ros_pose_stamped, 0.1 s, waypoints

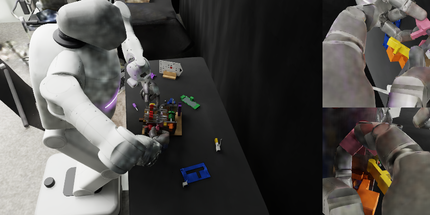R 328 -77 92, -15 90 -40, -80 13 59, 13, tips -42 -84 194, -41 -103 194, -24 -78 97, -5 -82 91, 16 -87 80. L 299 0 178, -26 -87 -42, 55 22 -80, 48, tips -50 67 199, -48 124 199, -25 77 99, -5 79 94, 14 83 85. Camera 259 -829 1058, 8 68 -73, 99 -12 0
right_pose: {position: {x: 0.3278, y: -0.0772, z: 0.0917}, orientation: {x: -0.416, y: 0.727, z: 0.511, w: 0.191}}
right_gripper: {position: 0.0129}
right_thumb: {thumb_x: -0.0419, thumb_y: -0.0837, thumb_z: 0.1940}
right_index: {index_x: -0.0405, index_y: -0.1033, index_z: 0.1943}
right_middle: {middle_x: -0.0243, middle_y: -0.0778, middle_z: 0.0966}
right_ring: {ring_x: -0.0045, ring_y: -0.0817, ring_z: 0.0914}
right_little: {little_x: 0.0162, little_y: -0.0873, little_z: 0.0805}
left_pose: {position: {x: 0.2988, y: -0.0001, z: 0.1779}, orientation: {x: 0.319, y: 0.779, z: -0.537, w: 0.053}}
left_gripper: {position: 0.0481}
left_thumb: {thumb_x: -0.0497, thumb_y: 0.0668, thumb_z: 0.1989}
left_index: {index_x: -0.0481, index_y: 0.1242, index_z: 0.1990}
left_middle: {middle_x: -0.0253, middle_y: 0.0768, middle_z: 0.0993}
left_ring: {ring_x: -0.0053, ring_y: 0.0792, ring_z: 0.0940}
left_little: {little_x: 0.0137, little_y: 0.0828, little_z: 0.0846}

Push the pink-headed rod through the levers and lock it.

right_pose: {position: {x: 0.3291, y: -0.0731, z: 0.0916}, orientation: {x: -0.413, y: 0.727, z: 0.513, w: 0.193}}
right_gripper: {position: 0.0000}
right_little: {little_x: 0.0162, little_y: -0.0874, little_z: 0.0804}
left_pose: {position: {x: 0.2986, y: 0.0000, z: 0.1776}, orientation: {x: 0.320, y: 0.779, z: -0.537, w: 0.054}}
left_gripper: {position: 0.0493}
left_thumb: {thumb_x: -0.0493, thumb_y: 0.0679, thumb_z: 0.1987}
left_index: {index_x: -0.0479, index_y: 0.1235, index_z: 0.1989}
